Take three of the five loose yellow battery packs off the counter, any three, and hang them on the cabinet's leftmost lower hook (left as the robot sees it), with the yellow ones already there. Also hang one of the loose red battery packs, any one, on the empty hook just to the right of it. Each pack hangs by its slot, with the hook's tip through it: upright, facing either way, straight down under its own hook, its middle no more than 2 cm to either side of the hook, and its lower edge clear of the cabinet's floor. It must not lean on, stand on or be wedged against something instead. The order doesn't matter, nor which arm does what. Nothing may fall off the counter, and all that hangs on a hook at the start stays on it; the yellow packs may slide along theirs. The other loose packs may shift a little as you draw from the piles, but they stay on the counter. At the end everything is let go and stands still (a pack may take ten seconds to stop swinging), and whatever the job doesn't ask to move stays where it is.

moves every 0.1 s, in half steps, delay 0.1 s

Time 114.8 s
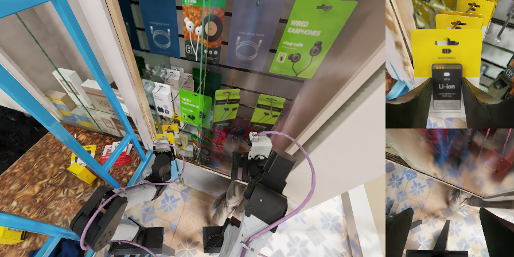C551 R545642321497554584600502502087 L461680368489509599599498511038

L499482526512500500490
L501478526512500498490
L502474528514500498490
L506474528514500498490
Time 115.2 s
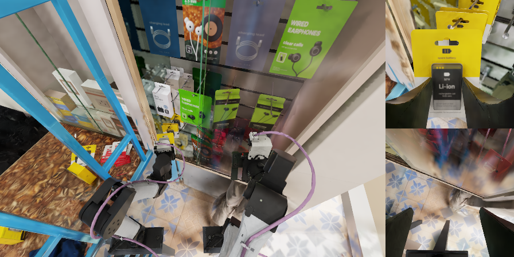C551 R545642321497554584600502502087 L460683371489508599599500511038

L506472529514500498490
L505464526514500496490
L505458524516500496490
L507450521515500494490
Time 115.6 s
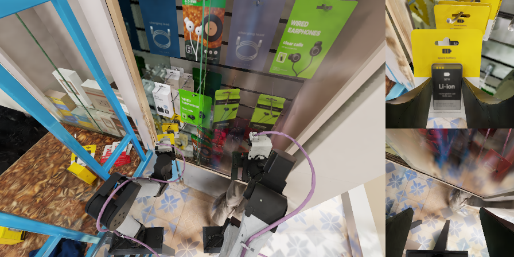C551 R545642321497554584600502502087 L460686372489508599599502511038

L507454521515500494490
L505454522515500494490
L507454521513500494490
L504462516511500494490
